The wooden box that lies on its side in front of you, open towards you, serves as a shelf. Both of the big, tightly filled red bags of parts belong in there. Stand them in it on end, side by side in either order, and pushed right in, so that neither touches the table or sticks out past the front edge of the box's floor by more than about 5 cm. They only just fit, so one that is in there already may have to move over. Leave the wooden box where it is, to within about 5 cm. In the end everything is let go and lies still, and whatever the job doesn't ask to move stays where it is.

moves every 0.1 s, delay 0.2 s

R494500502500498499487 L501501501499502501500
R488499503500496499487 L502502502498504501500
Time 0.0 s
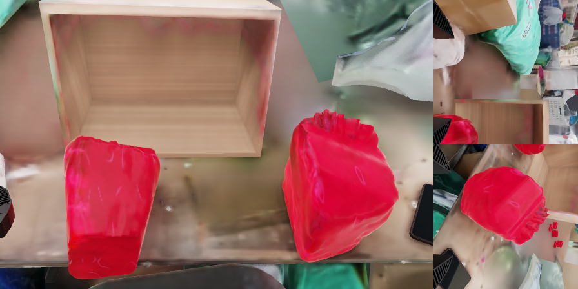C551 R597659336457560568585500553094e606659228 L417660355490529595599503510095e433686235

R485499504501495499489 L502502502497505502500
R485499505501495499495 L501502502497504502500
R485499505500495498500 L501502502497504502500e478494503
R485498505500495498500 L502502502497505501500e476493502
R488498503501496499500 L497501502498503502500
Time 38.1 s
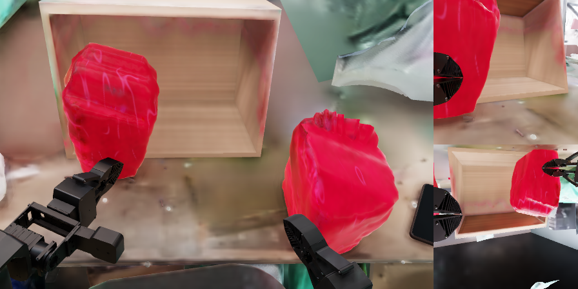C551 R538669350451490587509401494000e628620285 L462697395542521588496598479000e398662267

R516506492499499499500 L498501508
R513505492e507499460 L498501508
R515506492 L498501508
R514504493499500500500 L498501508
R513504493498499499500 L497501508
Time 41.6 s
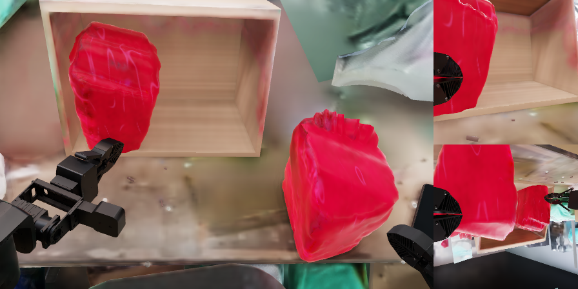C551 R581678351433503574503400506000e633612254 L461696406542521588496598479000e403661275

R511503510499498499500 L505498489499502500516
R511503510499498499500 L506497489499502500506
R511502510499497499500 L506497489500502500500
R511502510499497499500 L506498489500503499500
R511503510 L505498489
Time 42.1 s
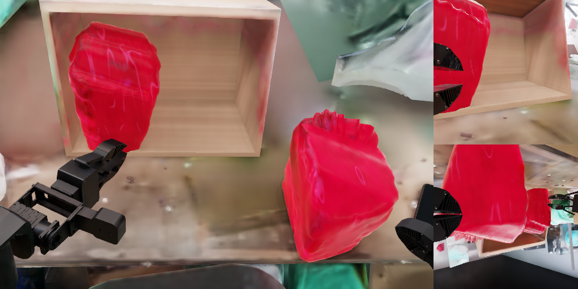C551 R586679355430505571502400509000e633613260 L463694402544521587495598479018e401661273

R510504509499498499500 L505497490500502500500
R506503506 L504499493
R506502506499498499500 L505499494499502500525
R507502506 L508499493499503500525
R508502507499498499500 L509498493500503500518
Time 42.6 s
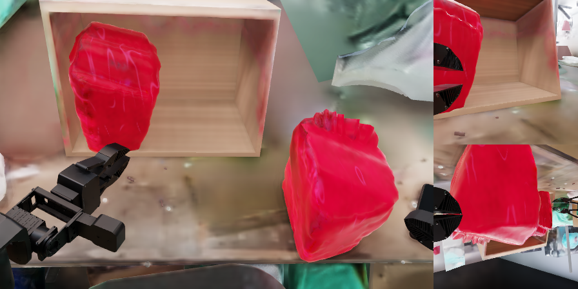C551 R591680359428507569501401510000e633614266 L465693398547520586494598480021e399660271

R506502505 L508498494500503500507
R506502506499498499500 L508499494
R505502505 L507499494500502500500e501503497
R505501505 L506499494
R504502504500499500500 L506500495499502500500
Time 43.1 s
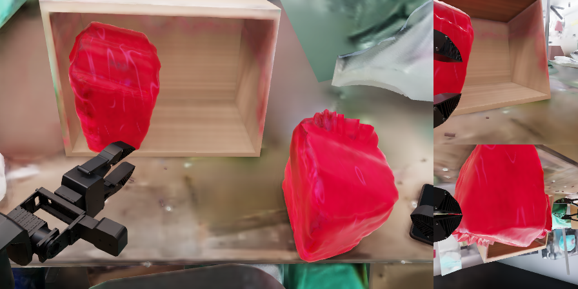C551 R595681362426508567499401512000e633615271 L469691396551520584493598480042e398660271

R503502503 L506499496
R502503502499498499500 L504499497
R503503501 L504499497500501500500
R502502503 L503500497
R502502503 L503500496500502500500
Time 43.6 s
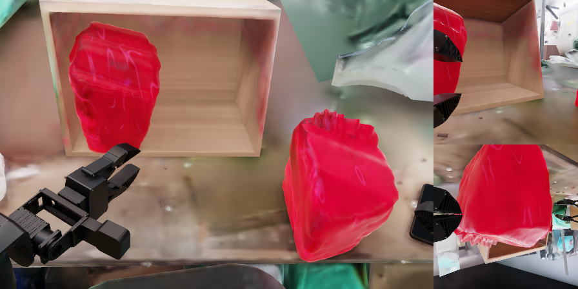C551 R597681364425509565499401512000e632615274 L471691394553521582493598480042e398660270

R501502502499499500500 L504500496
R502503501 L503501498
R501503501 L503501498
R501503500 L503500497
R501503500499498500500 L504500497499501500500
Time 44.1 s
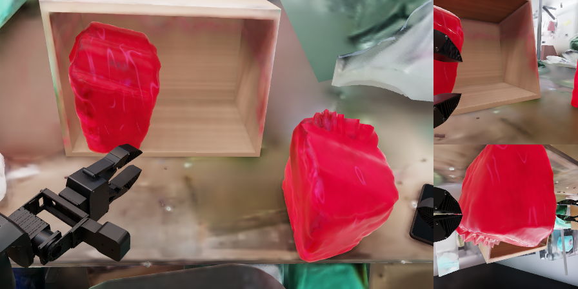C551 R598681365425509565499401512000e631616276 L472690393554520581493598480042e398660270

R501503500 L503501497
R501504501 L503501497500501500500
R502504500 L503500497
R501504500 L503500497500502500500
R502503500498499499500 L503501497
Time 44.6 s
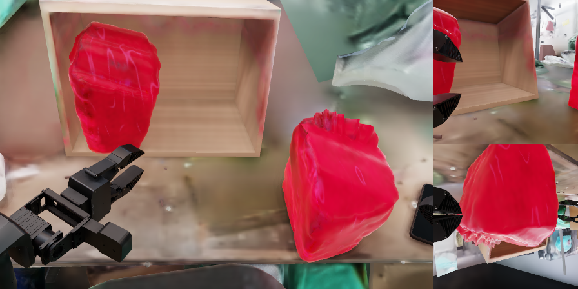C551 R599681366424509564499401512000e631617279 L473690393555521581492598480042e398660270

R501503500 L502501498
R500502500 L501501498
R498501500 L501501498
L501502498
L501502499
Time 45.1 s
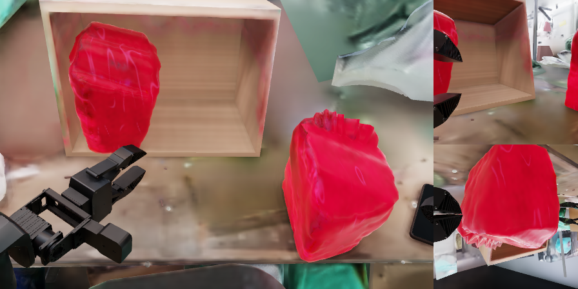C551 R600682366424510564498401513000e630617280 L474689392556520580492598481042e398660270

L501502499
L501502499
hold
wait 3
L514498493500501499519
L527497487500502498519
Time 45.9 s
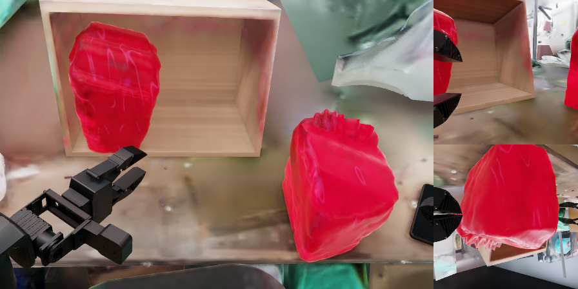C551 R600682366423510563498401513000e630617280 L475690392556521580492598480042e398660270

L534496484501503498515
L532497485501503498525
L533496484501503498521
L532497485500503498515
L532496484500503498520
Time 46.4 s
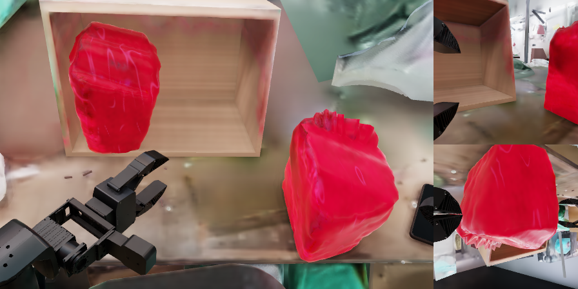C551 R600682366423510563498401513000e630617280 L488688386559518578494598482070e401663269

L532496485501503498515
L532496485501503498512
L532496485501503498505
L533496484501503498500
L532497484501502498500
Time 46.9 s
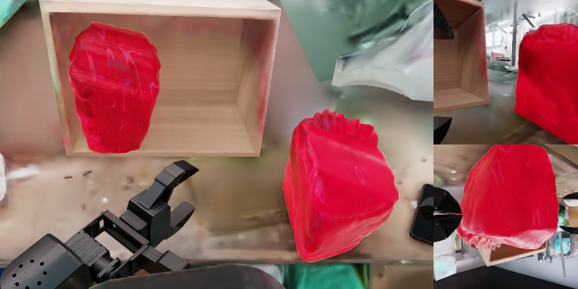C551 R600682366423510563498401513000e630617280 L504686379564515576497598483094e407668270

L532497485501502498500
L533496484501503498500
L531496485500503498500
L531497485500503498500
L532496485501503498500
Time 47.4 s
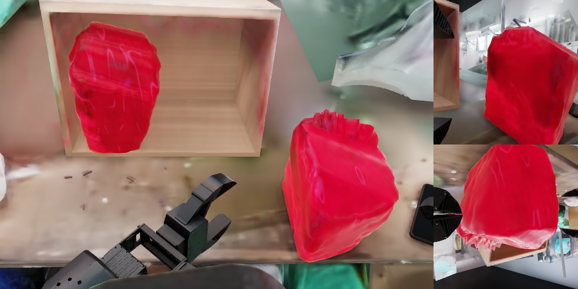C551 R600682366423510563498401513000e630617280 L520685372567512573499599485095e414672271

L529497486
L517499492
L514499493500501499500
L514498493501502499500
L515499493
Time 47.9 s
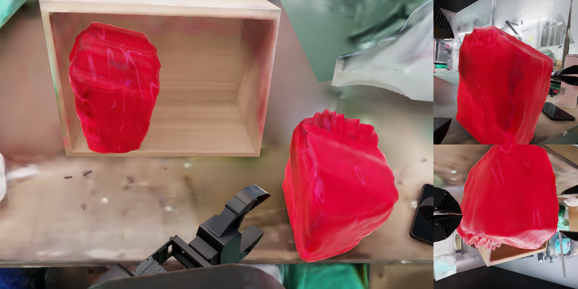C551 R600682366423510563498401513000e630617280 L533683366570510571501599485095e421674271

L511500495
L509499496500501499500
L507500497
L507500497
L507500497
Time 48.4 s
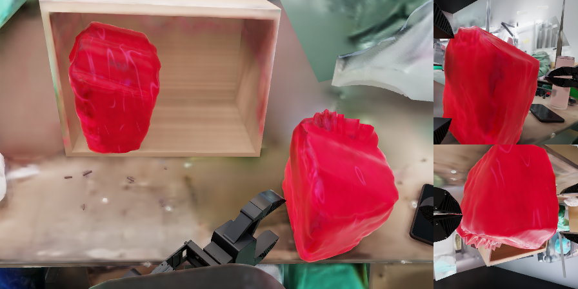C551 R600682366423510563498401513000e630617280 L539682364572508569502599486095e425675272

L507500497
L505500498501501500500
L503500499
hold
hold
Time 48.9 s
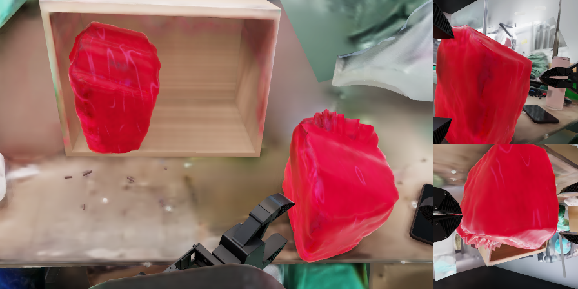C551 R600682366423510563498401513000e630617280 L543682362572508569502599486095e427676272

hold
R498501505 L501500506
R495502510 L503501512
R494503512 L503502516
R495504512 L502501517
R495504512 L502501516
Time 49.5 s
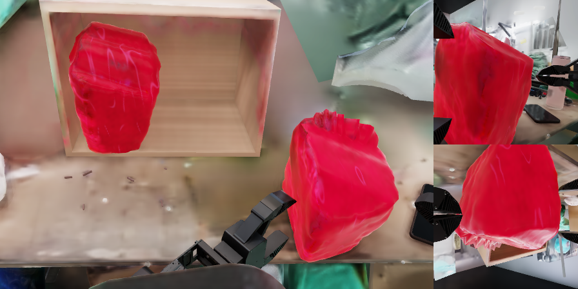C551 R598682369423510563498401513000e630617282 L544683365573508568502599486095e428675274

R495504512 L502500516
R498503507 L501500511
R497504506 L502500511500499500500
R496504508500502500500 L504501512
R493504510 L504500515e506491515
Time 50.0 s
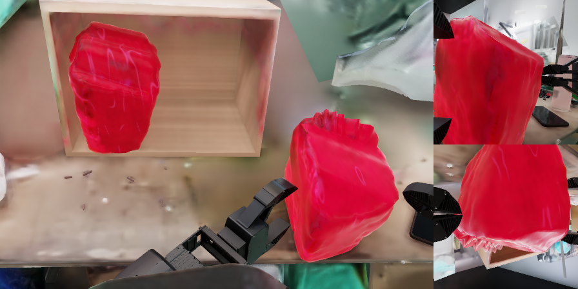C551 R594683375423510563498401513000e628619287 L545684371572508569502599486095e431674278

R492505509 L504501516e505489516
R494504507 L504501512
R494504506 L506501509
R492504506 L509501510
R491503504 L508500508
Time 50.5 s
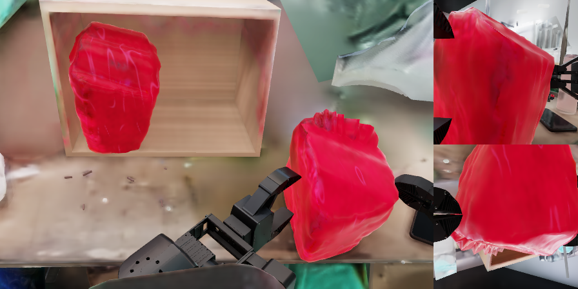C551 R591683379424509564498401513000e627619289 L547684377572508569502599486095e435671283

R492501501 L506500502
R489500498499498501500 L508499497
R486499496499497501500 L511498493500502499500e502494507
R483499496499497502500 L514497491500503499500e501494508
R480499495499496503500 L515496489500504500500
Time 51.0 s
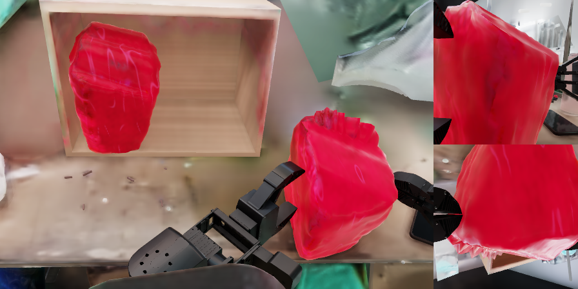C551 R589684381425510565497401513000e627619289 L549685381571508570503599486095e438670285

R477499494499496503500 L516496487500504499500
R474496494499495503500 L516492486500504499500
R471494494499495504500 L516489485501505498500
R469486494500494504500 L514481484501505498500
R468479494500494505500 L512474484502505497500
